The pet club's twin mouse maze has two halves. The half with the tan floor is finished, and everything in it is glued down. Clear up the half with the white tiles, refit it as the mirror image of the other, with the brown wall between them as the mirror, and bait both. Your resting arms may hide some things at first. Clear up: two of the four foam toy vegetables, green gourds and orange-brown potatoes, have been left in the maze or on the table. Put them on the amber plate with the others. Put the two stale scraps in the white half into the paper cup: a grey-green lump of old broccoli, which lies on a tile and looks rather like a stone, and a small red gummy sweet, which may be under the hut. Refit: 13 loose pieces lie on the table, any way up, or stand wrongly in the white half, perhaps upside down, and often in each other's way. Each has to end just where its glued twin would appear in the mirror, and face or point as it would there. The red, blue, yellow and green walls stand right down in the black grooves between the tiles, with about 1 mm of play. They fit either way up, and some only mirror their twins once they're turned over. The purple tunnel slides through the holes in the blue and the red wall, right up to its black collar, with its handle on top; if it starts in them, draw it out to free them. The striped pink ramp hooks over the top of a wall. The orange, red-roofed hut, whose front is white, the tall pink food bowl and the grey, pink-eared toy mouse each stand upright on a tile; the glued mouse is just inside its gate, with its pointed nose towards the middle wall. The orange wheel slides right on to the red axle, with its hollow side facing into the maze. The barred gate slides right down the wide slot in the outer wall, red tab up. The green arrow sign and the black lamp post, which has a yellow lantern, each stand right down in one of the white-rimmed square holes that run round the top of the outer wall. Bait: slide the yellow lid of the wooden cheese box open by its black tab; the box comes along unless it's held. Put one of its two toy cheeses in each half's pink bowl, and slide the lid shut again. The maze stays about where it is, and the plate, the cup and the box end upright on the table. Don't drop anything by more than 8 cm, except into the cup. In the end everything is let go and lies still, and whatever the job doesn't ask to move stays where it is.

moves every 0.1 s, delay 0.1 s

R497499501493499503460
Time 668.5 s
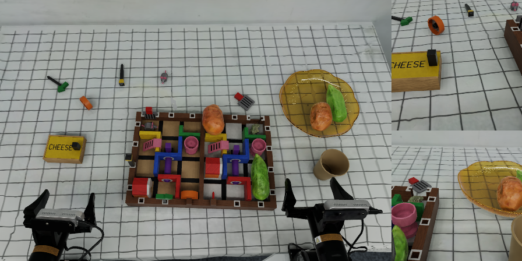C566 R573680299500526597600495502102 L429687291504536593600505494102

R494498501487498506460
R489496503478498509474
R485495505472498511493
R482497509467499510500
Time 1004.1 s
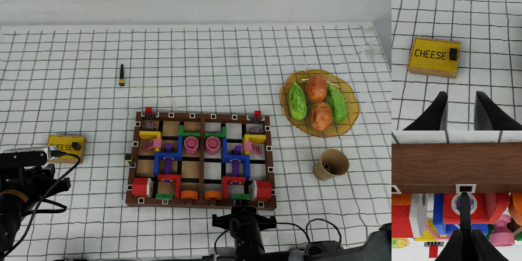C566 R533697288501571570400500502007 L423662298495573568600499509018

R499508499
R499508500
R499508500
R500508500
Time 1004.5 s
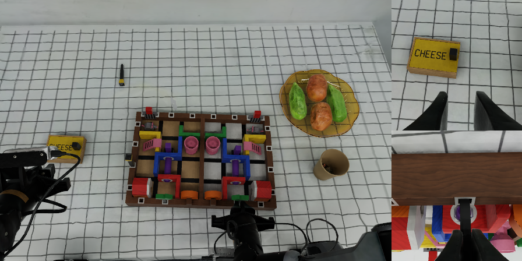C566 R532699288501571570400500502007 L423662298495573568600499509018

R500509500
R500509500
R499508500
R499505500
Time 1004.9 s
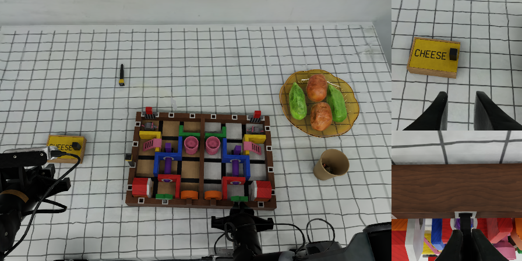C566 R532702288501571571400500502007 L423662298495573568600499509018

R500500500
hold
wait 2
R500501500500500500514
R500501500500500500513
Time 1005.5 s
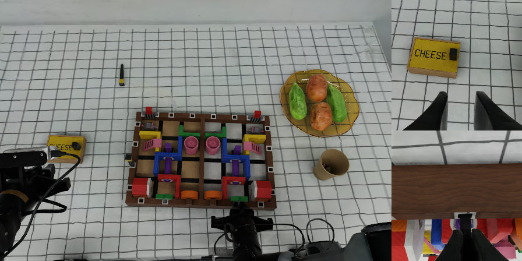C566 R532702288501571571400500502013 L423662298495573568600499509018

R500500500500500500510
hold
hold
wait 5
R500492492 L499496515499500500511
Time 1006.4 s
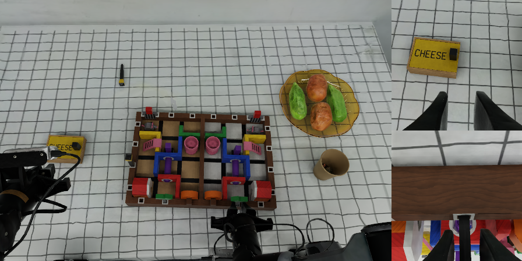C566 R532702288501571571400500502018 L423662298495573568600499509018

R500483483 L499491530499499500511
R499467478494498505500 L500488551499499500507
R498454477487495511500 L500488565499498500500
R506461487484505515500 L503494574
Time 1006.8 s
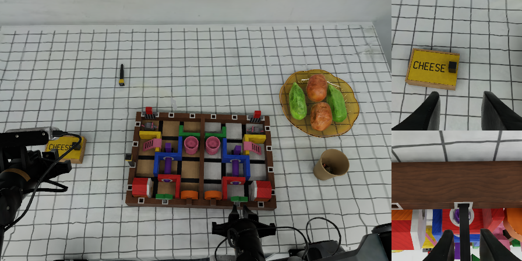C566 R532694283496574567400495499018 L423659312495575566600499509029

R514473497483516517500 L505500576499498500500
R519485506485528517500 L508507575
R519490508487532518500 L510514574
R517493509489533518500 L513519571
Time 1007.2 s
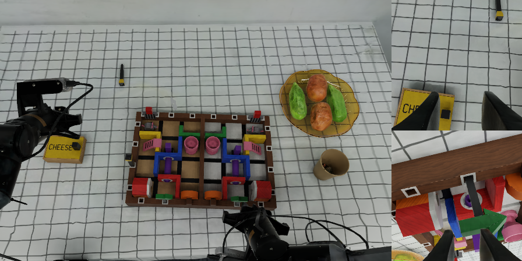C566 R539688284499584554407480529018 L425663340494577563599500511029

R516494509490535519500 L516524570500500500500
R513494509491535520500 L518530566
R511493508493535521500 L519534563
R509492508494535522500 L521540559501500499500
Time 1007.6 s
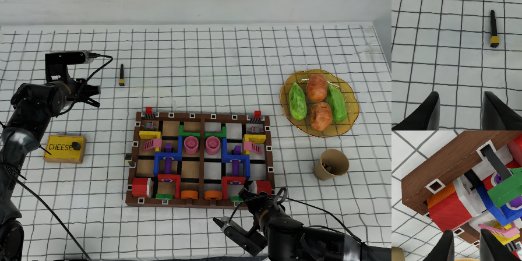C566 R547687288506589546430471565018 L430675362494579562599500510029

R508490509495535522500 L522543556501501499500
R507489509497535523500 L523547552
R507488510498535523500 L524549548500502499500
R507487510499535523500 L524552542
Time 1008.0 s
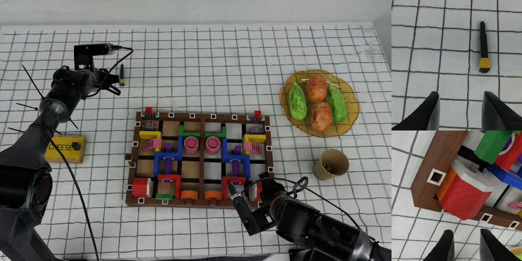C566 R551686290506592540462465586018 L437691377495579561600500509029

R507486511500535523500 L524553537501502499500
R507484512502535523500 L517546525
R507483513503535524500 L510537515
R508481514504535524500 L504518507
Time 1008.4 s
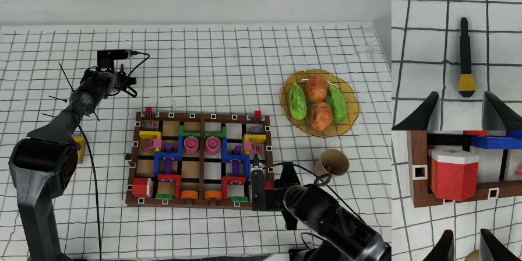C566 R556684293503593537506463593018 L442710386496580560600499507029

R508480514505534523500 L501504504
R509479514507534523500 L500496502
R510478515508534523500 L500496501
R512476516510535522500 L500496500
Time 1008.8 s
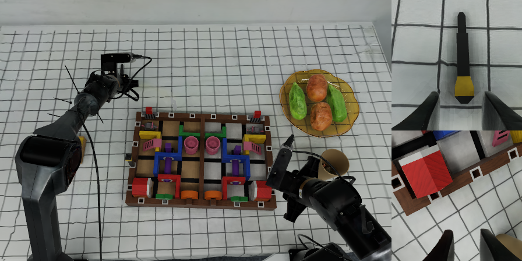C566 R562679297499592540554467578018 L443711387496579561600499507029

R513474516510535522500 L500496500
R514472516512534522500 L500497500
R516471516513534522500 L500497500
R518470515514534521500 L500497500
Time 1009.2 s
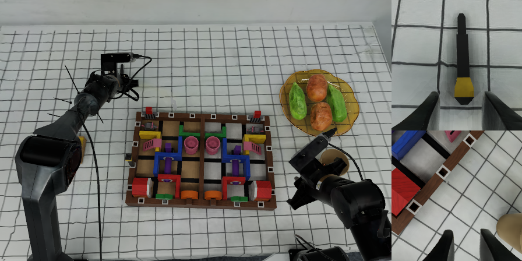C566 R568675300498589546582475552018 L443711387496579561600499507029

R520469515515534520500 L500498499
R521467513516533519500 L500498499
R522466512517533518500 L500498500
R519469511516527514500 L500498501
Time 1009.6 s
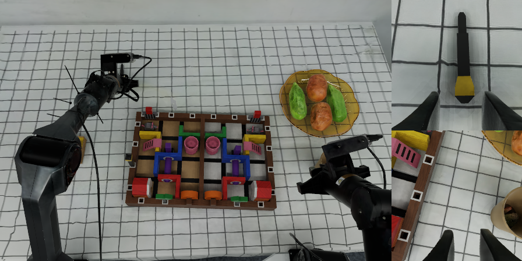C566 R575668302501583556598490514018 L443711387496579561600499507029

R516472509515522511500 L501498501
R509478508512513507500 L500498500
R503483507509506504500 L500499500
R500486506507502502500
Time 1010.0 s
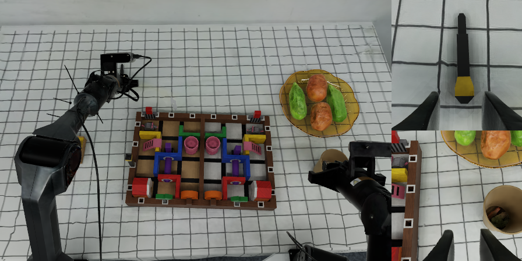C566 R579664303504578562600499495018 L443711387497579561600499507029

R499486506506501500500
R499487506506500500500
R500487505506500499500
R500489504505500499500
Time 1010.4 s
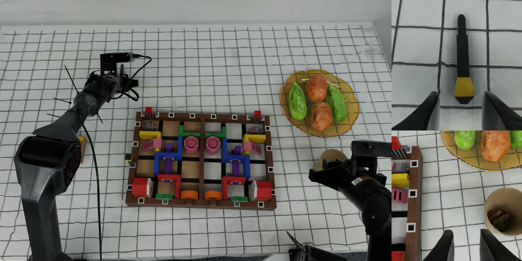C566 R579663304504577564600499494018 L443711387497579561600499507029

R499493503503500500500
R499496502
hold
hold
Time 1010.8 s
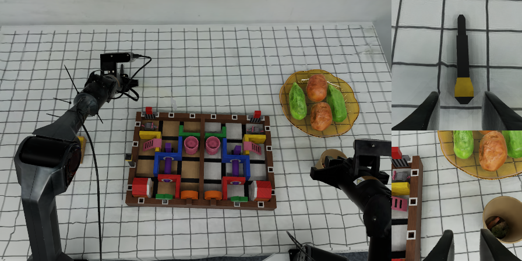C566 R579661305505575566600499494018 L443711387497579561600499507029

hold
hold
L502506506500499500500
L503512513500497500500
L503518517
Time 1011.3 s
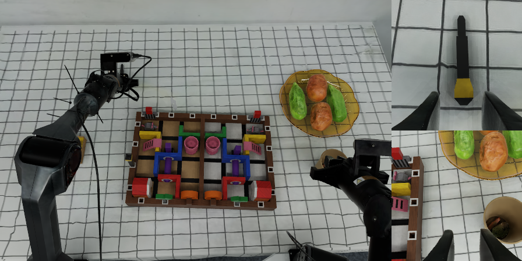C566 R579661305505575566600499494018 L443711389496578562600498508030

L501523516
L499519508
L498513503
L497507501
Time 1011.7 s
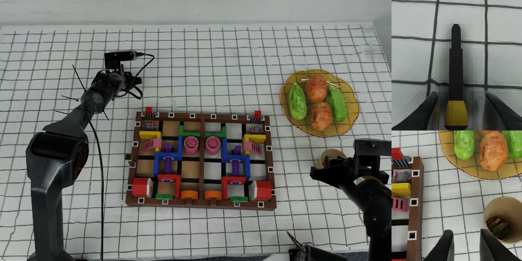C566 R579661305505575566600499494018 L444716393496578562600498509030

L497504501
L497504500499499500471
L497505500498499500471
L498505499498499500484
